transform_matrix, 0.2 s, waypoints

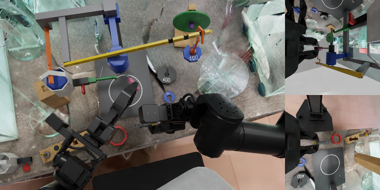R 306 -36 46, 6 43 -90, 99 -14 0, 14. L 384 -6 277, 67 -74 0, -1 0 100, 12. Camera 200 16 977, 22 -5 -97, -23 -97 0
right matrix: 0.125 0.990 0.062 0.306 0.893 -0.140 0.428 -0.036 0.433 0.001 -0.902 0.046; gripper: 0.014
left matrix: 0.743 -0.007 0.670 0.384 0.670 -0.003 -0.743 -0.006 0.007 1.000 0.002 0.277; gripper: 0.012

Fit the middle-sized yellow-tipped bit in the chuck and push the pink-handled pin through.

right matrix: 0.133 0.986 0.096 0.311 0.875 -0.162 0.456 -0.034 0.465 0.024 -0.885 0.051; gripper: 0.000
left matrix: 0.743 -0.007 0.669 0.384 0.669 -0.004 -0.743 -0.006 0.008 1.000 0.002 0.277; gripper: 0.010
